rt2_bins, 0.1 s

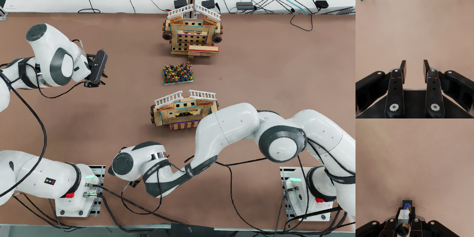R 29 227 26, 0 0 -100, 89 -46 0, 17. L 418 398 209, 10 -21 -97, -96 25 -16, 31. Camera -49 58 1044, 33 1 -95, 1 -100 -1

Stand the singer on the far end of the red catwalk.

0 128 128 128 129 127 128 255 128 128 128 128 128 128 165
